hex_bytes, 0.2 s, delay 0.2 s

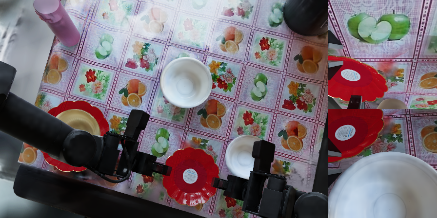R 153 965 -33, -44 89 11, 86 45 -24, 19. L 0 968 4, 64 74 -18, 72 -67 -20, 19. Camera 991, 0 98 18, 100 0 0

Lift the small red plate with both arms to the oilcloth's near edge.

800800800800800800D09800800800800800800D06
